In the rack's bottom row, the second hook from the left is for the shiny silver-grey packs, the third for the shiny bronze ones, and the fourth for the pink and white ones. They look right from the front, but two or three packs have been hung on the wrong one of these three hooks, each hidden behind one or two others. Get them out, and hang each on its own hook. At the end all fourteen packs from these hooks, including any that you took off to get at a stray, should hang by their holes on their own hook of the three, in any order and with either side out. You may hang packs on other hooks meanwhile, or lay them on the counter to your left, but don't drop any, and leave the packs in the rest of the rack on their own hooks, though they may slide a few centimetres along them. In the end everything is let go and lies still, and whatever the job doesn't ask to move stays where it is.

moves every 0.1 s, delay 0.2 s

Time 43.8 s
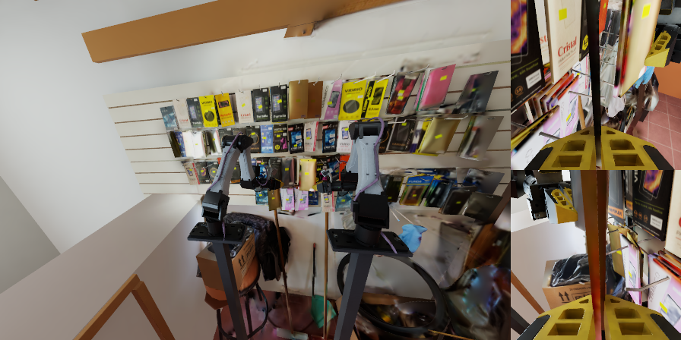C521 R571605439413520545549516586004 L533604452597520514518482403002

R500508500496501501496 L500510500497499501498
R500508500496501501496 L500509500
R500507500496501501496 L500505501
R501506500496501500496 L499503501
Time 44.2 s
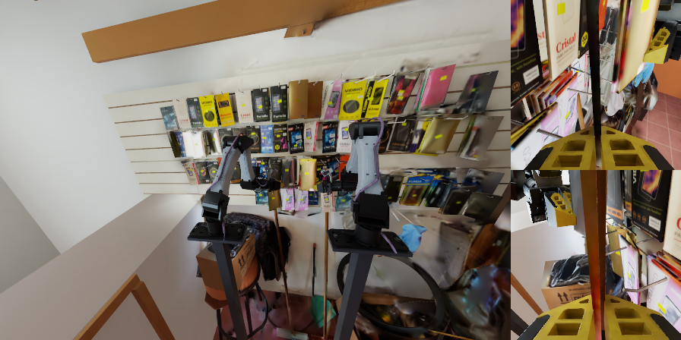C521 R571606439413520546549516586004 L533606452597521514518481403002

R501504500497501500496
R501502501
hold
hold
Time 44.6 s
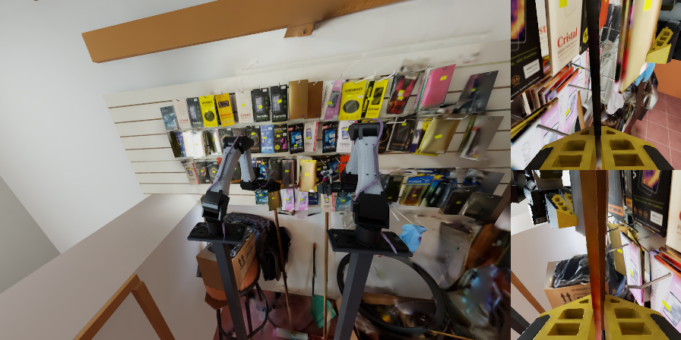C521 R571607439413520545549519585004 L533607452597521515519480404002

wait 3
R499502503 L500499502
R497502505 L500500503
R498502507 L500501504
R498503508 L500502506
R500504509 L500504507
R500503507 L500506507
R501502507504499500496 L500507507
